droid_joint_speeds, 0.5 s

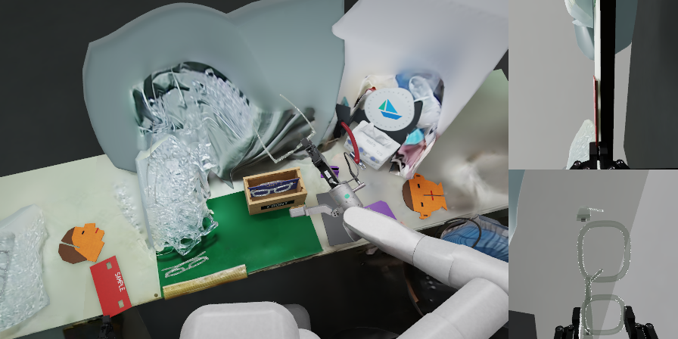R joints 79 61 -116 -100 -27 34 -44, 546 -181 301, 82 50 28, -47 31 83, 46. L joints 58 13 -17 -86 71 -13 56, 168 422 2, 99 13 1, 1 0 -100, 2. Camera 73 -12 1133, 44 -2 -90, -6 -100 -1

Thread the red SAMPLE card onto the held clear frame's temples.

[0.00, 0.00, 0.00, 0.00, 0.00, 0.00, 0.00, 0.99, 0.02, -0.01, 0.00, 0.00, 0.01, 0.00, 0.02, 0.75]
